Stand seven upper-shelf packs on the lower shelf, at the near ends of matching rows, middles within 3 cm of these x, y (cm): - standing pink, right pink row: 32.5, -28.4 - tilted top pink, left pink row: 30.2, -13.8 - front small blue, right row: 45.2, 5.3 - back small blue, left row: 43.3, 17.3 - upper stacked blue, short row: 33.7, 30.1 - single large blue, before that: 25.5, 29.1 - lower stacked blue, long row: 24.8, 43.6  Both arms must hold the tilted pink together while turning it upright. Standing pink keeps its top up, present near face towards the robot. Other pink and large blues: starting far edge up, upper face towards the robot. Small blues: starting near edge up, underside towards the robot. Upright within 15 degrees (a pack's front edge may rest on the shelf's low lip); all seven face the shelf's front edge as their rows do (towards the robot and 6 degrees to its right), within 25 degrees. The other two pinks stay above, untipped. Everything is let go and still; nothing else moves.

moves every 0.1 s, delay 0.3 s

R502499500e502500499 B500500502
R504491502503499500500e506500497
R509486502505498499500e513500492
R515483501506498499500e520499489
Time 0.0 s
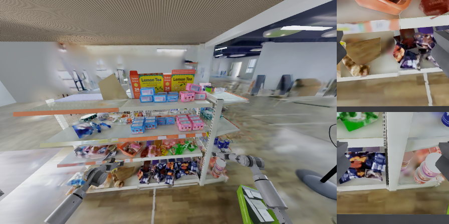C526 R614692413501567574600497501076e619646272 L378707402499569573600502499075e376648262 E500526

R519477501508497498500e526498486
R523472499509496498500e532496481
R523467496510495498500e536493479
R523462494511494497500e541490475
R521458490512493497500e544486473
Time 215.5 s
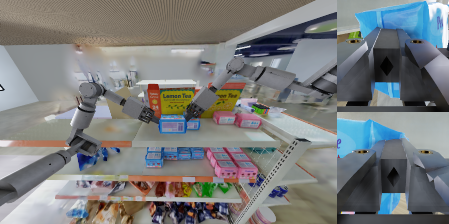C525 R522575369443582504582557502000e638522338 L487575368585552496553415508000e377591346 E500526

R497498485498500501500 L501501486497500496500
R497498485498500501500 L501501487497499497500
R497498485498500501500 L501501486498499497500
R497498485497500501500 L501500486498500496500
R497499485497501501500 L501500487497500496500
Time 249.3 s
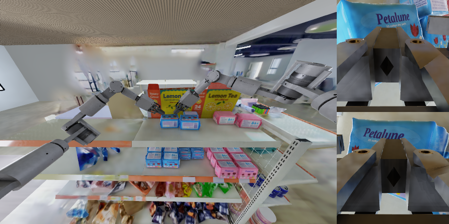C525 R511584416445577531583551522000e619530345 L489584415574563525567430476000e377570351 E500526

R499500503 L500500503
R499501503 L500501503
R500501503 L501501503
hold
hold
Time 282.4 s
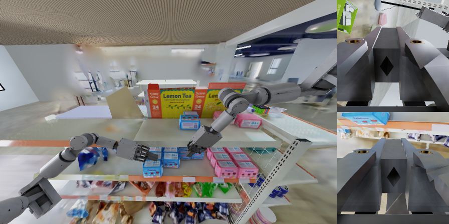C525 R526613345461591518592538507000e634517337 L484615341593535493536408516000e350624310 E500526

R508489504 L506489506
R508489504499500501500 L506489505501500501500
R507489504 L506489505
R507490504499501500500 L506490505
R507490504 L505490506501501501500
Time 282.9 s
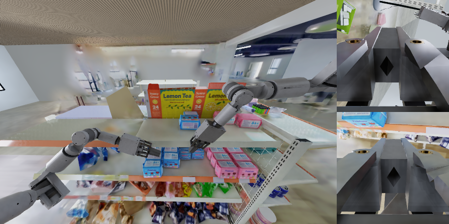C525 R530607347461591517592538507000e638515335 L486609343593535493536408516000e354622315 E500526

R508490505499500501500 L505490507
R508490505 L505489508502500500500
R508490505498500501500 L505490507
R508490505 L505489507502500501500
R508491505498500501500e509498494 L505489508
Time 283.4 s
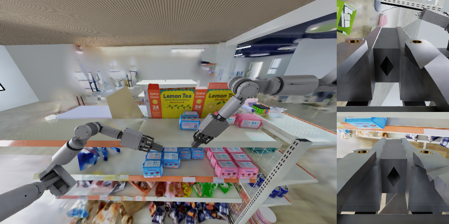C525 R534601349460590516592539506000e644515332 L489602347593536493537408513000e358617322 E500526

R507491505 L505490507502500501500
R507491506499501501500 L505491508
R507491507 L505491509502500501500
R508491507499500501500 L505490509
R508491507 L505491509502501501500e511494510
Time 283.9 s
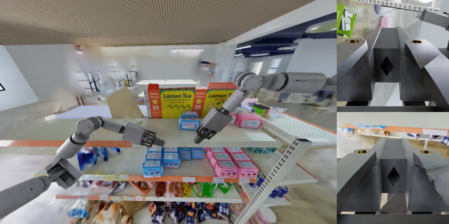C525 R538596352459590513591541505000e648515330 L492598351592538495538408511000e361613328 E500526

R508491507498500501500 L506491509e512494510
R507492506 L506491508502500501500
R508492507499501501500 L505490509
R508491507499500501500 L505491509502500500500
R507493508 L505493510
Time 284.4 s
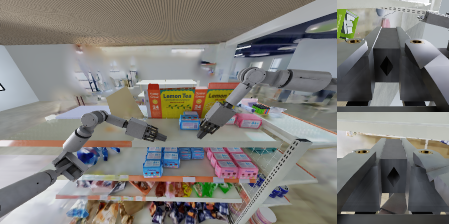C525 R542591356458590511591542505000e652516328 L495593356592540495540409508000e366609333 E500526

R506495510499501501500 L505494511501500501500
R506496510 L505495512502500502500
R506495510 L506494511
R506495510 L506494511501501501500
R506496510499500501500 L505495512502501501500
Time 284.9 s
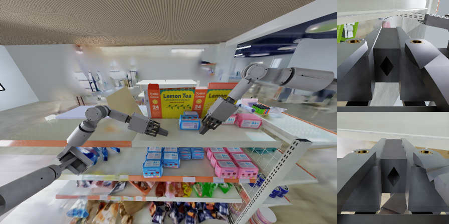C525 R546587361456589511590544503000e654517327 L497589362591541497541409506000e369604337 E500526

R506495510 L505495511
R506496510 L505495511501500501500
R504498511 L505497512
R504499512 L505498512501500501500
R504500512 L505499512
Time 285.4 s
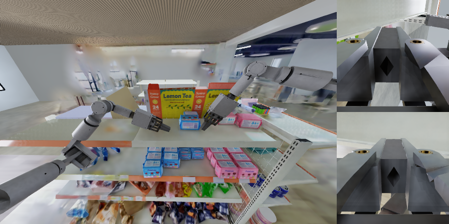C525 R549584367455589510589545503000e655518327 L500586369590543497543410503000e374599341 E500526

R504500512 L506499513502501501500
R504499512 L505499513
R504500512 L505499512501500501500
R503500513 L505499512
R503500512 L505499512501500501500
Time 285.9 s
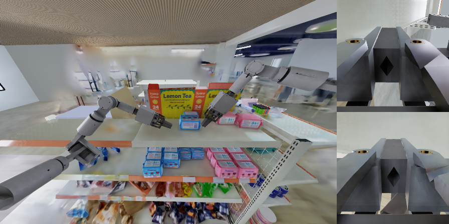C525 R552584373455589510589545502000e655519328 L503585375590544498544410501000e377595344 E500526

R504501512 L505500513
R503501512 L505500513501501501500
R503501513 L505500513501501502500
R503501513 L505500513
R503501512 L505500512
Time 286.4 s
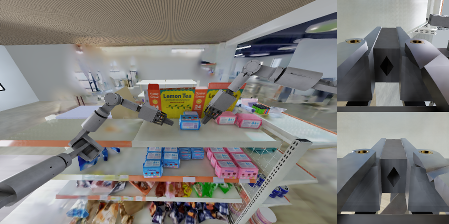C525 R554583380455589510589545502000e653520329 L505585382589546498546411499000e381591346 E500526

R503501512500501500500 L504500512501500501500
R503501512 L504501512
R503501513 L505500513501500501500
R503501513 L505500513
R503501513 L505500512501500501500
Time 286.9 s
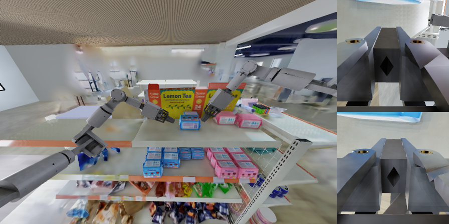C525 R556583387455589511589545502000e651521331 L508585389588548499548412498000e386587348 E500526

R503501513 L505501512
R503501513 L505500513501501501500
R503501512 L504500513501501502500
R503502512500501499500 L505500513
R503501512 L505500512501500501500
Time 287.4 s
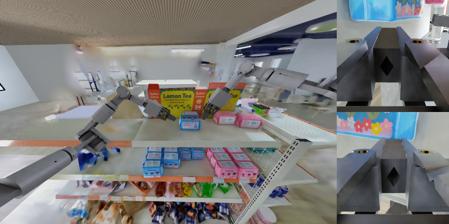C525 R557583394455589511589545502000e648522333 L510585396587549499549413496000e391582350 E500526

R502501507 L503500506
R501501507 L503500506
R502501509 L503501509
R502501509 L503500509501500501500
R502501508 L503500508
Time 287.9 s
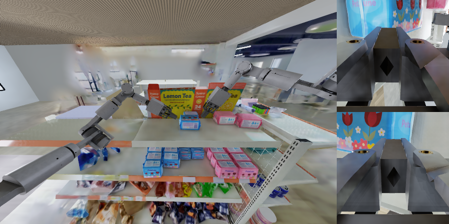C525 R559584400456589511590544501000e645523335 L512585401586551499551414495000e396577351 E500526

R501501507 L503500508
R502501507 L502500507
R502501506 L503500506501500501500
R501501505 L502501505
R501501505 L502500504
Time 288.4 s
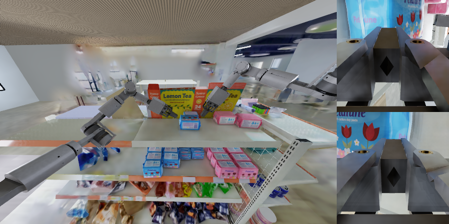C525 R560584404456589511590544501000e643523337 L514585406586552500552415495000e399573351 E500526

R501501504 L502500504
R501501504 L502500504
R501501503 L501501504
R500501503 L501501503
R500501503501500500500 L501500503
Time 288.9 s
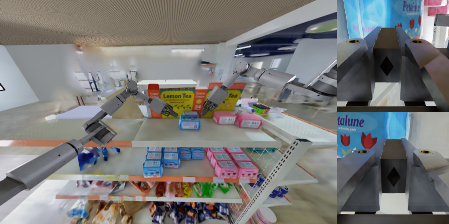C525 R561584407456589511590544501000e641524338 L515585409585553500552415494000e402571352 E500526

R501501503 L501500503
R501500503 L501500502501501501500
R501501503 L501501502
R501501503 L502500503
R501501503 L502500503
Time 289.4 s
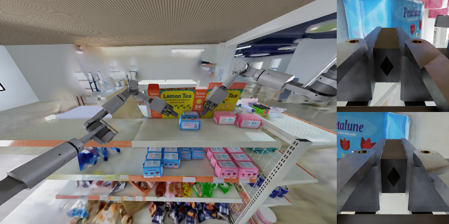C525 R561584408456589512590544501000e640524338 L515586410585553500553416493000e403569352 E500526

R501501502 L501500503
R500501502 L501500503
R500500502 L501500502
R500500502
L501501501
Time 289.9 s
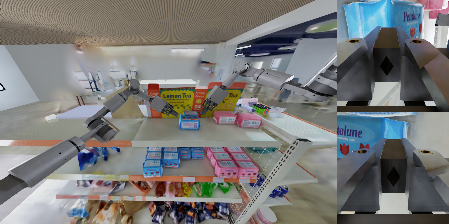C525 R561584410456589512590544501000e639524338 L516586412584554500553416493000e406566352 E500526

hold
hold
hold
hold
R500507500 L500506501
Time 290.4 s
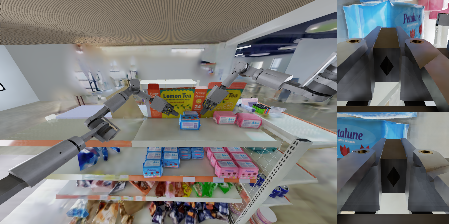C525 R561584410456589512590544501000e639525339 L516586412584554500553416493000e406566352 E500526

R501513501 L500512501
R501514501 L500515500
R500515500 L500515500
R500515501501500501500 L500514500
R500514501 L500515501501500499500
R501514500 L500515501
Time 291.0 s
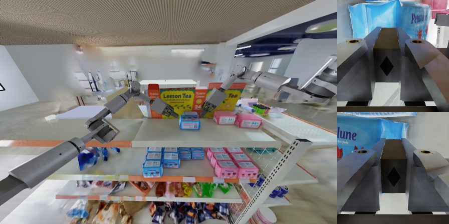C525 R560589410456589512590545502000e639527339 L516590412584553500553416493000e406568351 E500526

R501514500 L500515500
R501514501 L500515500
R500514501 L500515501
R500515500500500501500 L500514501
R494509500 L506509500
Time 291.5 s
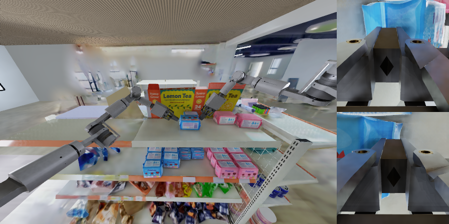C525 R560596411455588512589545503000e642530339 L516598412585553500553415492000e405574351 E500526

R489504501 L510504500
R488502501 L511502499
R489502500 L510502500
R491501500 L508501500
R494501500 L506500500
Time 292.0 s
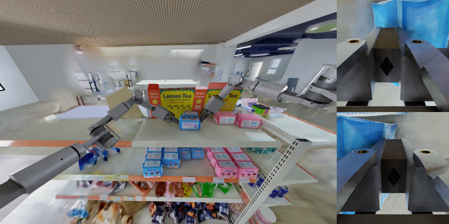C525 R558601411454588512589546502000e642532340 L519602412585552500552415492000e407575350 E500526

R496501500 L504501500
R497494498 L502495498e498502500
R497488497 L501489497e496501501
R498486496 L501487497
R498486496 L500486497
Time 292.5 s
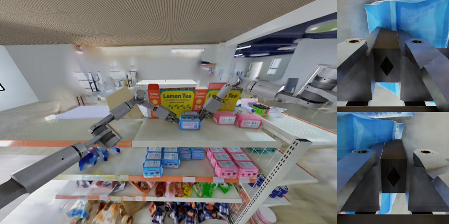C525 R557601412456589513590545501000e640532341 L521602412585553500553416492000e409574350 E500526

R497485496 L500486497e495499501
R498488497 L501489497
R498494498 L501495499
R497498499
R498499499 Le496504500
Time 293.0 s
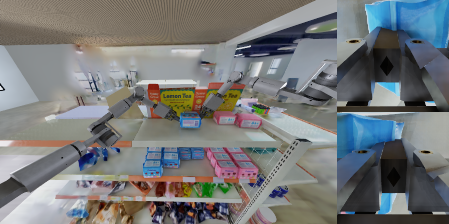C525 R557595410456589513590544501000e640529340 L521596411585553500553416492000e409572350 E500526

R498499499 Le496504500
R497501499e502498500
R497499499e503495500
R498498499
R498499499
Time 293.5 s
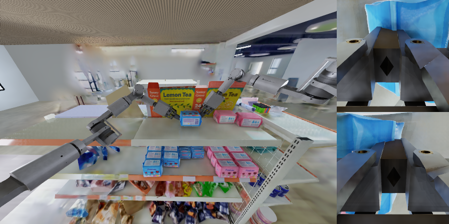C526 R558588410456589513590545501000e640524340 L522590411584554500553416492000e409566350 E500526

R497499499
R497499500
R498499500
R498499499e504499502
R498499499
R497499493500500502500 L500499493e492510500
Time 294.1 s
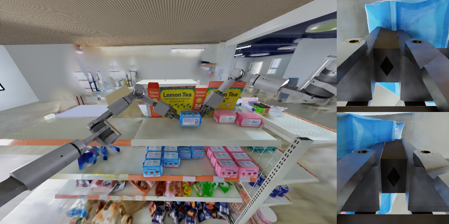C526 R558588410456589513590544501000e641523339 L522590411585553500553416492000e408567350 E500526

R496499487499500503500 L499499487499499500500e488514500
R496498486498499503500 L498500487
R496498486 L498500487499500500500
R496498486499500502500 L499500487
R496498486499500503500 L499500487498499500500
R496498486499499503500 L498500487
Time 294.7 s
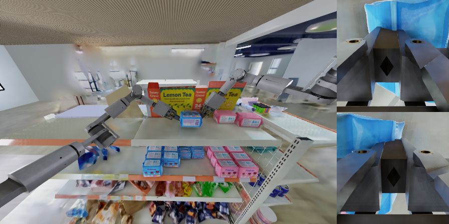C526 R557588405453588511588547501000e644523338 L521589405584553500553416493000e404571350 E500526

R496498486498499503500 L498499486499500500500
R496498486498500503500 L499500487498500501500
R496498486 L499500486
R496497486499499503500 L499499486
R496497485499499503500 L498499486499500500500
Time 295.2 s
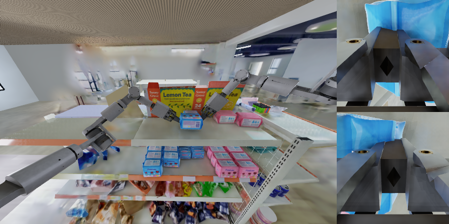C526 R556588397450586509586550500000e650523335 L520588398584554499554416496000e400575350 E500526

R496498486499500503500 L498500487
R496498487499499503500 L499500487498500500500
R496498486498499503500 L499500486
R495498486498500503500 L499499486499499501500
R496497486 L499499486499499501500
